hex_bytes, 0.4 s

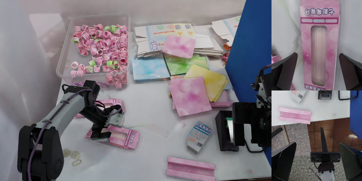R 265 552 254, 2 88 47, 100 1 -7, 87. L -158 810 428, 60 79 -14, -28 4 -96, 86. Camera 855, -6 79 61, 100 7 0

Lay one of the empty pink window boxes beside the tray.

8008008008008008000007B88168657CD8037D9008
